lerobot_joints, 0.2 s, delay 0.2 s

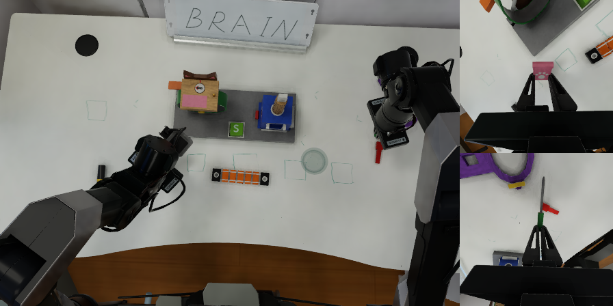R joints 5 137 -111 65 -5 80, 401 -311 71, -10 -10 -99, -96 -27 13, 9. L joints -31 111 -42 -16 12 14, 335 160 74, 51 -12 -85, -60 -76 -25, 29. Camera 195 14 951, 17 1 -99, 3 -100 0
{"right_j1.pos": 4.9, "right_j2.pos": 136.7, "right_j3.pos": -111.4, "right_j4.pos": 64.6, "right_j5.pos": -5.1, "right_j6.pos": 79.5, "right_grip.pos": 9, "left_j1.pos": -31.4, "left_j2.pos": 111.4, "left_j3.pos": -41.5, "left_j4.pos": -15.9, "left_j5.pos": 12.3, "left_j6.pos": 14.1, "left_grip.pos": 30}

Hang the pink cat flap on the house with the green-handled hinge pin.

{"right_j1.pos": 4.3, "right_j2.pos": 135.5, "right_j3.pos": -110.4, "right_j4.pos": 63.8, "right_j5.pos": -3.9, "right_j6.pos": 68.8, "right_grip.pos": 0, "left_j1.pos": -40.7, "left_j2.pos": 116.1, "left_j3.pos": -38.7, "left_j4.pos": -28.8, "left_j5.pos": 19.6, "left_j6.pos": 3.8, "left_grip.pos": 0}
